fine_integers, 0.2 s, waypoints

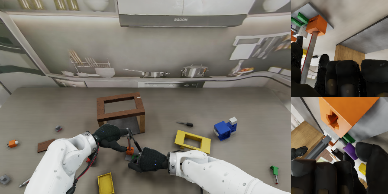R 400 24 23, 10 44 -89, -28 -85 -45, 11, tips -13 -137 174, -15 -162 174, -15 -132 119, 0 -126 108, 13 -127 98. L 457 76 78, -17 -73 -66, 98 -18 -5, 36, tips -16 132 190, -14 178 186, -9 142 118, 2 139 106, 16 129 87. Camera 96 -6 694, 72 1 -69, 3 -100 1
39990,2434,2286,-26425,4103,-500,1130,-1320,-13732,17417,-1467,-16192,17358,-1478,-13202,11896,-23,-12647,10751,1256,-12746,9807,45732,7571,7849,18921,16131,-9096,3634,-1617,13192,19034,-1433,17842,18589,-919,14190,11786,193,13906,10603,1619,12915,8693

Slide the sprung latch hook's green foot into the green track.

39970,2460,2313,-26405,4258,-548,680,-1395,-13726,17429,-1485,-16233,17383,-1477,-13201,11898,-23,-12647,10751,1258,-12745,9810,45694,7668,6234,18971,16126,-9142,3800,-1590,13208,19029,-1411,17814,18576,-920,14190,11786,192,13906,10602,1617,12915,8691
